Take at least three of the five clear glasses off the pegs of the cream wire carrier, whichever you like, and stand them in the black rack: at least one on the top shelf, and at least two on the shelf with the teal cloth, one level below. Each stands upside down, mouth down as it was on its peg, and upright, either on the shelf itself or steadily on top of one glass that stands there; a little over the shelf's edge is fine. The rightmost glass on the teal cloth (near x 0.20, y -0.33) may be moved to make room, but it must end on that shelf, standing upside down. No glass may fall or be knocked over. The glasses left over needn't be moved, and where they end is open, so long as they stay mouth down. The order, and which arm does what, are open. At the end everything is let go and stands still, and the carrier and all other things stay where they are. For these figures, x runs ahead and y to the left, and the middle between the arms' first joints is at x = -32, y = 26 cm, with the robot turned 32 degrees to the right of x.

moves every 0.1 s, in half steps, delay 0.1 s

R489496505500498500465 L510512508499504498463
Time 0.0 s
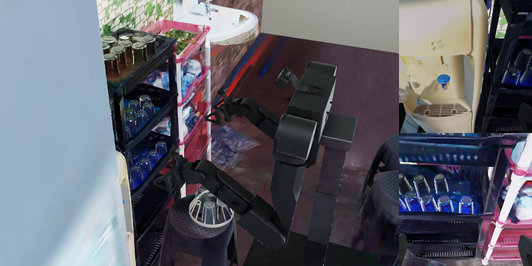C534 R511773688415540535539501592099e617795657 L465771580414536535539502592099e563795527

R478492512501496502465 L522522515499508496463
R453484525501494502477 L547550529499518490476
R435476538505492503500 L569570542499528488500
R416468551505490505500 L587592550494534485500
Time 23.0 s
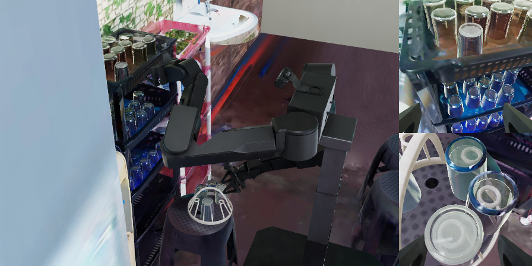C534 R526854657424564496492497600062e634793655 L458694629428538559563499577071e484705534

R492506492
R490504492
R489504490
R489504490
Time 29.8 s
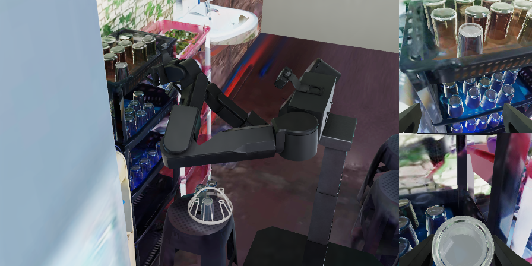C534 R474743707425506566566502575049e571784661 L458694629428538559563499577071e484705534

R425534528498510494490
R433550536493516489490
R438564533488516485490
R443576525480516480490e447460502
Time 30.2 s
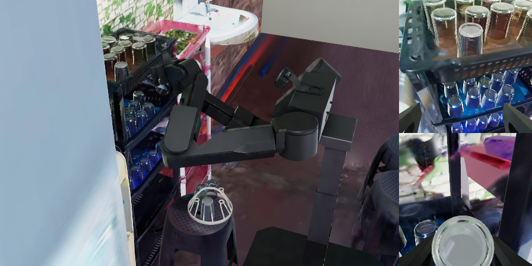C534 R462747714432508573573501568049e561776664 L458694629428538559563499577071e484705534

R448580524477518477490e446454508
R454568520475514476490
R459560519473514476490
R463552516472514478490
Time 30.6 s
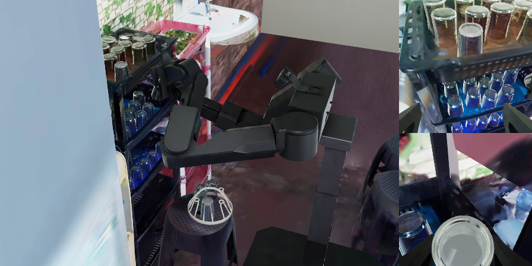C534 R455757721444528578582501558049e551767666 L458694629428538559563499577071e484705534

R463544518470514479490
R467546515470514479490e444420517
R469548514470514479490e447410520
R476544512480508478490
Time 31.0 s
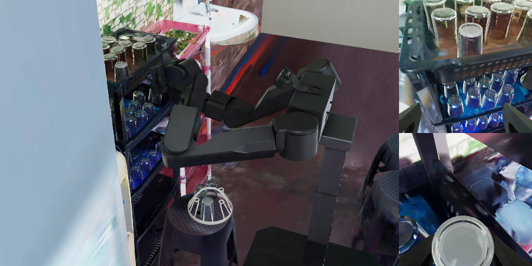C534 R449761726457547577588502548049e541753669 L458694629428538559563499577071e484705534

R482540509481506484490
R493546504485506489490
R498550499487504489490
R500550492492500492490
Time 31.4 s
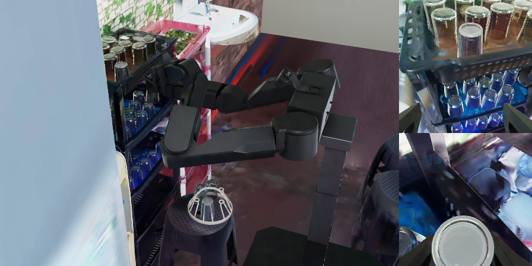C534 R446764729462555574590502544049e535742671 L458694629428538559563499577071e484705534

R501548489494500493490
R504536491497500495490
R501528489495498495490
R499518490
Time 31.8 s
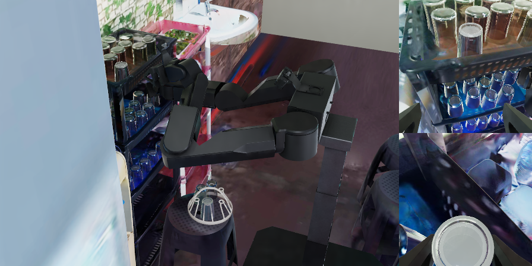C534 R447768729463556574590501544049e535740671 L458694629428538559563499577071e484705534

R502516491
R502516491
R500514492e498498501
R500512492e498496501
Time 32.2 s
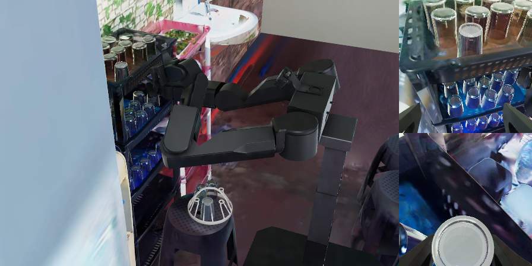C534 R446769728463558572590503544049e535740671 L458694629428538559563499577071e484705534

R501506498
R504508501
R502506501
R502506501
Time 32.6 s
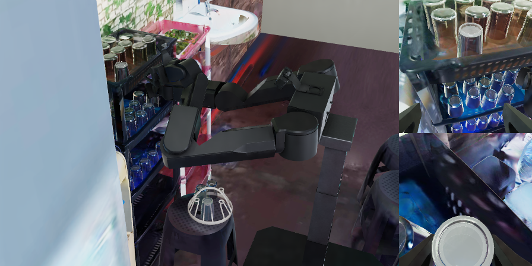C534 R446768727463557573589501545049e535740671 L458694629428538559563499577071e484705534

R502506501
R502504501
R502504501
hold
hold
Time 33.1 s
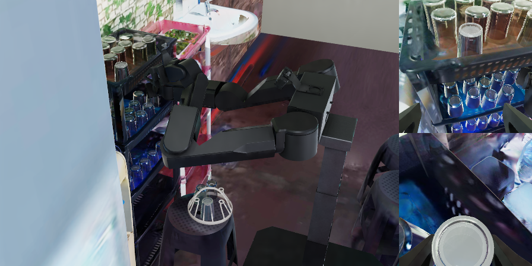C534 R446768728463557573589501545049e535739672 L458694629428538559563499577071e484705534

hold
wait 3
R500500500500500500514
R500500500499500498514
R500500500499500498513
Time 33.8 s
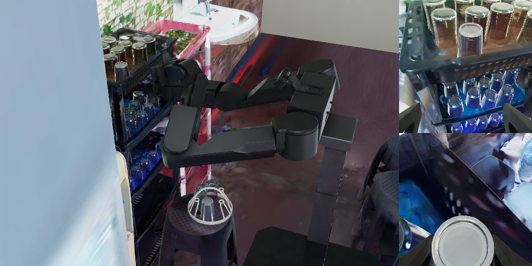C534 R446768728463557573589501545058e535740672 L458694629428538559563499577071e484705534

hold
hold
hold
hold
R503496497501500502500
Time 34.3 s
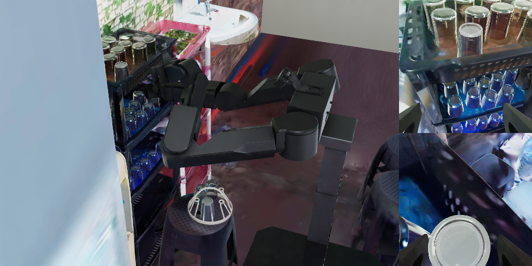C534 R447770727463558573589500545061e535741671 L458694629428538559563499577071e484705534

R507490494501498502500
R511476487505494505500
R518478481508492506500
R519476477508492508500
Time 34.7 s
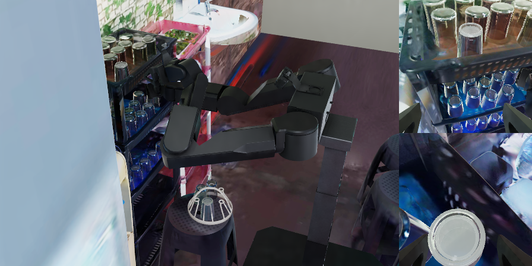C534 R449768725462558572588500547061e538747671 L458694629428538559563499577071e484705534

R518470475508492508500
R517462471509490510500
R521466468511490510500
R532474456513486511500e551560507
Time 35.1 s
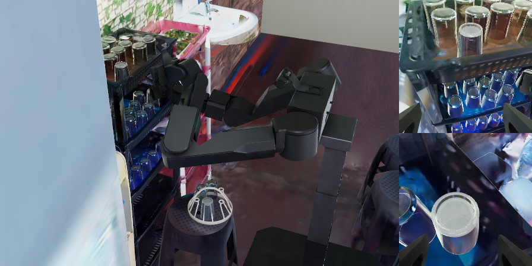C534 R453765720456554572585500552061e546758670 L458694629428538559563499577071e484705534

R537480445513482511500e562566509
R547480444516480514500
R549480442515480517500
R553474443514478515500
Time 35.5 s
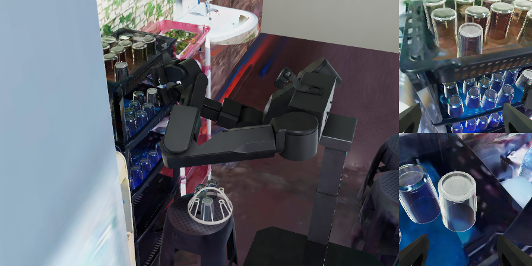C534 R461764710444545570578500562061e557770671 L458694629428538559563499577071e484705534

R557470448512478513500
R557452464509478512500
R555440471504476509500
R556434475502476508500
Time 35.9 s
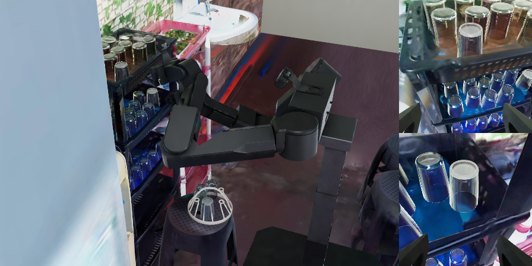C534 R471760703433540562568499574061e570778674 L458694629428538559563499577071e484705534

R559440474502476506500
R583474455499468502500
R607500443498462499500
R621534441499452496500
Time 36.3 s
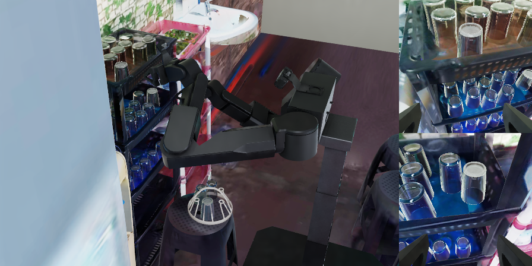C534 R485757695421543544549500587061e586780682 L458694629428538559563499577071e484705534

R616550445499446496500
R600574462504444493500
R580594467504440491500
R558618483505444488500
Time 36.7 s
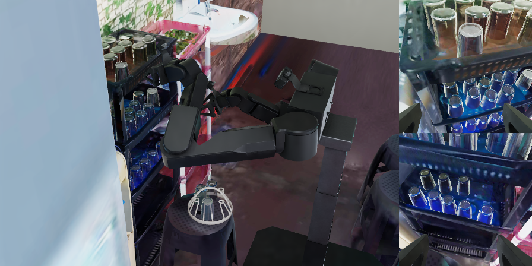C534 R503771682411546504505500600061e614779691 L458694629428538559563499577071e484705534

R539638498504448484500
R527656501503448481500
R527660499505446480500
R525660502506448482500
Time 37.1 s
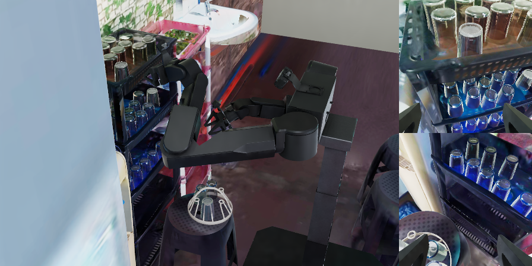C534 R511798677421553469462497592061e623770701 L458694629428538559563499577071e484705534

R515648509509450485500
R515644500509454485500
R516646492509460485500
R518632475505468488500
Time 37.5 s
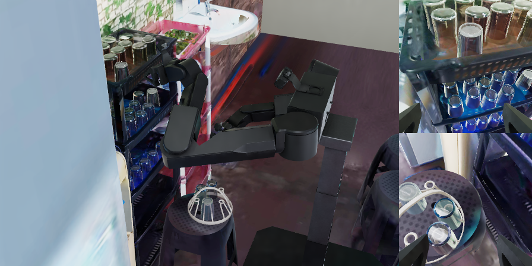C534 R516826677440561448431493572061e614766705 L458694629428538559563499577071e484705534

R513616455501474489500
R510582458500484492500
R503556470501492496500
R497530480502494499500
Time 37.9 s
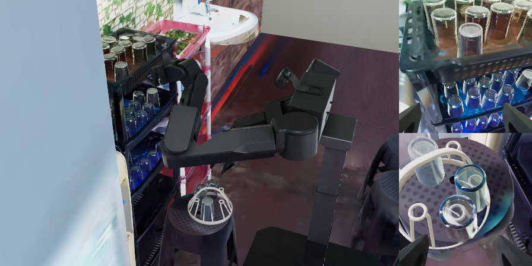C534 R520844671451566443422497562061e605769703 L458694629428538559563499577071e484705534

R493518481
R487504483
R488498485
R488496487
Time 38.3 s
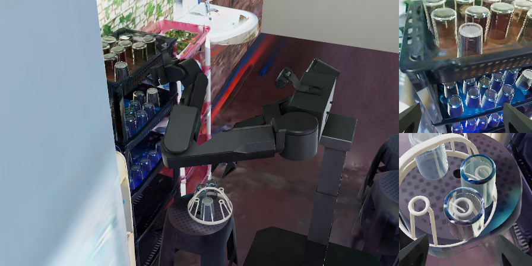C534 R521847671452567443422497562061e603770702 L458694629428538559563499577071e484705534

R488496487
R491496488
R494498493
hold
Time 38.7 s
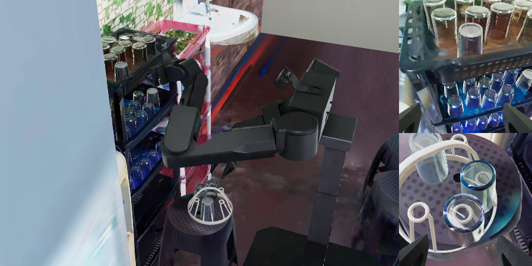C534 R520846669452566442421497561061e603770702 L458694629428538559563499577071e484705534

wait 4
R499506498
R499514498
R497524495502498499500
R494530493
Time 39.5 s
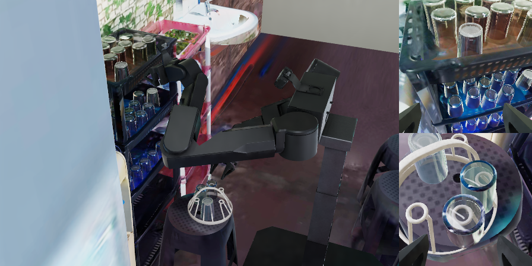C534 R519849669452566442420496560061e601771701 L458694629428538559563499577071e484705534

R489528490
R489526488502500499500
R488520487
R490514484
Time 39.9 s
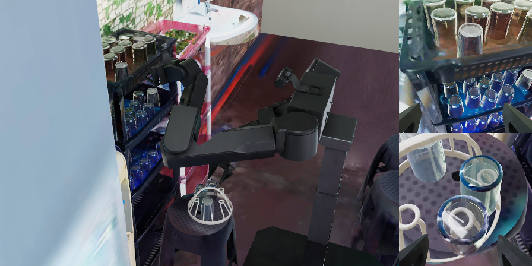C534 R517853666453566442420495560061e597772698 L458694629428538559563499577071e484705534

R486510485
R485508483
R486506485
R490504486
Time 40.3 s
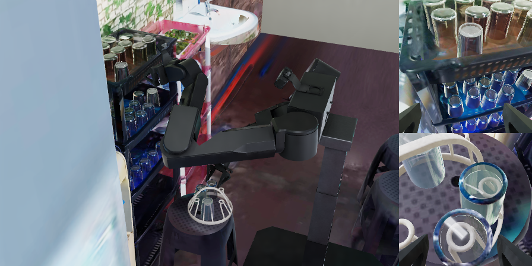C534 R514855662452566442420495560061e594773696 L458694629428538559563499577071e484705534

R495504495
hold
R501502504
hold
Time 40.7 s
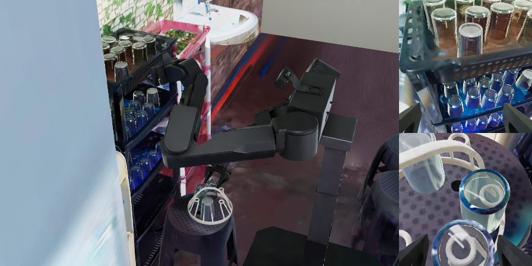C534 R513855661452566442420495560061e593774695 L458694629428538559563499577071e484705534

hold
R501500502500500500460
R501500502500500500460
R501500502500500500460
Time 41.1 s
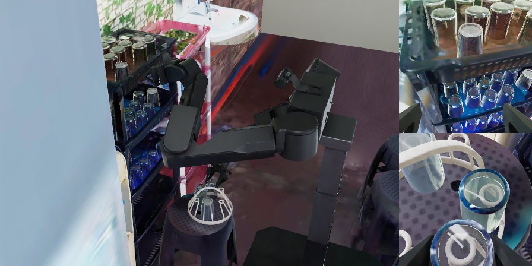C534 R513855661452566442420495560050e593774695 L458694629428538559563499577071e484705534

R501500502500500500460
R501500502502500499460
R501494498
R502486493500500500490
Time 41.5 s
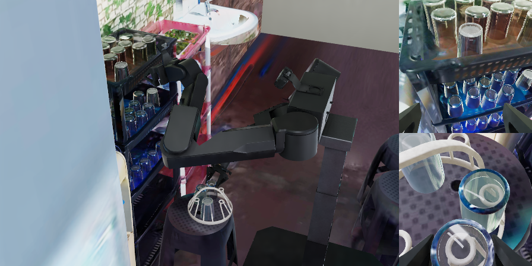C534 R513855662453567443420495560050e593774695 L458694629428538559563499577071e484705534

R507474488
R504458482
R509452481
R514450482
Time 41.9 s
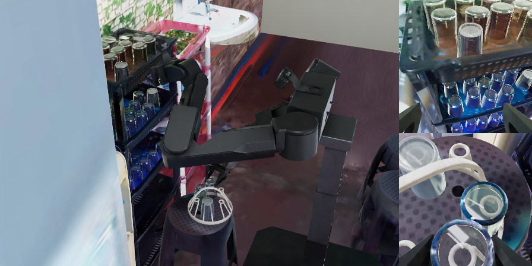C534 R513850659453568443420495560050e596774696 L458694629428538559563499577071e484705534

R512446482
R506442484497498505490
R503440489497498505490
R504440491
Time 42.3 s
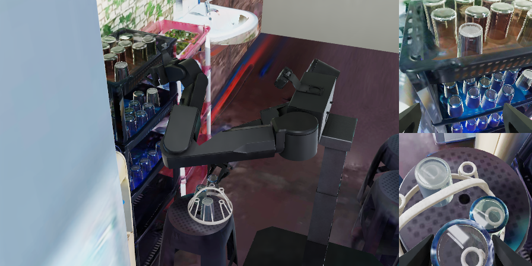C534 R514841656454567443420495560050e602774698 L458694629428538559563499577071e484705534

R504436493
R507432494
R504402493497502505490
R502378493496504507490
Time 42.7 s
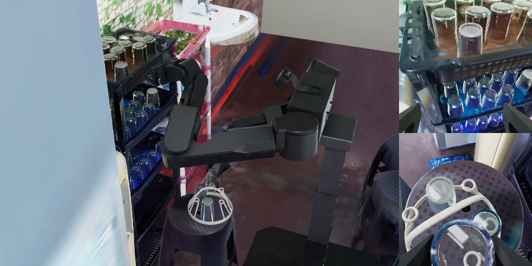C534 R515830655454568443421498561050e606772700 L458694629428538559563499577071e484705534

R493356504493512512490
R486348516491520515490
R481350532489530520490
R478354541487540522490e551502497
